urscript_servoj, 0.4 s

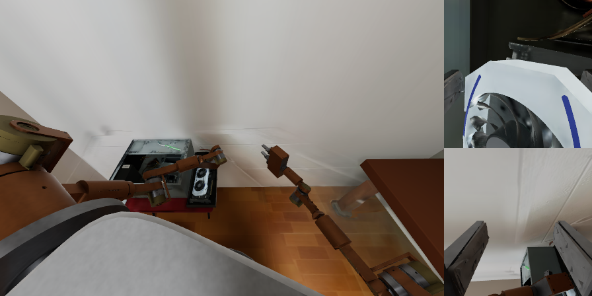R joints 135 -96 -118 -48 137 14 -29, 705 41 277, 64 76 -10, -4 -10 -99, 44. L joints 49 95 -62 -53 -2 96 -67, 574 394 69, -2 42 -91, 48 -79 -38, 78. Base. Head 23 49. Camera 114 22 919, 60 28 -75, 38 -92 -4
servoj([2.3485, -1.6670, -2.0614, -0.8321, 2.3932, 0.2496, -0.5033]) # right
rq_move(120) # right
servoj([0.8564, 1.6631, -1.0875, -0.9181, -0.0336, 1.6755, -1.1727]) # left
rq_move(18) # left
set_base([0.000, 0.000, 0.0000])
set_head([0.3981, 0.8523])

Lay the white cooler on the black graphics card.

rq_move(121) # right
servoj([0.8520, 1.6688, -1.0839, -0.8690, -0.0336, 1.6372, -1.1768]) # left
rq_move(144) # left
set_base([0.000, 0.000, -0.0005])
set_head([0.3980, 0.8505])
